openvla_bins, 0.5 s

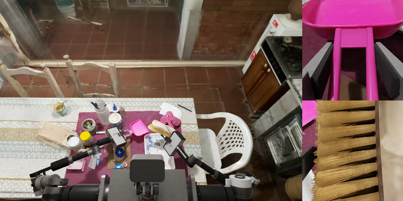R 98 225 1288, -47 -55 69, 49 -81 -32, 68. L -170 251 1369, 69 -13 72, 58 69 -43, 32. Camera 1349, 0 -56 -83

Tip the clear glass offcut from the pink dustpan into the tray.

115 130 126 142 126 102 177 116 137 122 128 139 147 68
